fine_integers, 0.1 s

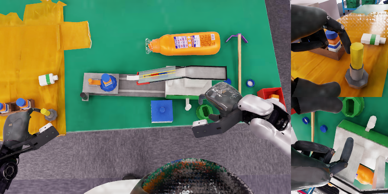R 316 -195 138, -5 22 -97, 84 54 8, 44, tips 26 117 127, 35 132 154, 23 95 76, -2 102 77, -25 106 74. L 295 383 66, 33 -34 -88, -93 -28 -24, 51, tips 49 -116 124, 49 -142 150, 20 -97 66, 0 -104 68, -17 -108 66. Camera 145 9 985, 24 0 -97, -1 -100 0
31601,-19474,13800,-14206,-26247,-2587,4397,2571,11712,12672,3468,13192,15399,2272,9540,7579,-243,10161,7741,-2475,10560,7397,29474,38326,6617,23448,-18467,7481,5093,4894,-11616,12401,4922,-14234,15012,2028,-9739,6597,20,-10434,6756,-1650,-10827,6568

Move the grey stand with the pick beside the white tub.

31620,-19424,13795,-14218,-26228,-2615,4912,2573,11743,12631,3461,13122,15374,2272,9541,7576,-243,10163,7738,-2475,10560,7397,30560,37901,5868,23524,-18402,7474,4447,4855,-11768,12239,4908,-14136,14991,2028,-9739,6598,20,-10435,6753,-1650,-10828,6567
